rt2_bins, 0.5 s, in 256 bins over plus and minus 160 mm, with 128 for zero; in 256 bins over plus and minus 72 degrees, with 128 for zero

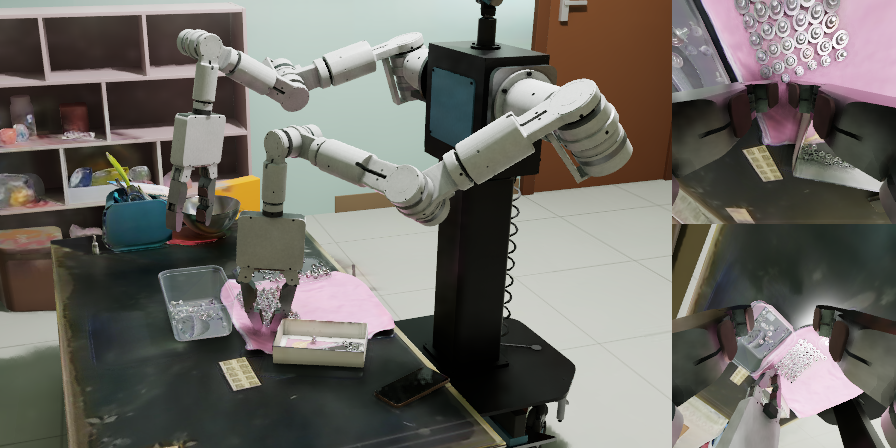R 692 -240 195, 18 5 -98, -77 -62 -17, 101. L 565 27 8, 9 -1 -100, -94 34 -9, 26. Camera 986 1676 887, -32 -88 -34, -94 34 0

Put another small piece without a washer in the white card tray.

0 128 128 128 128 128 128 0 128 127 127 128 128 128 178
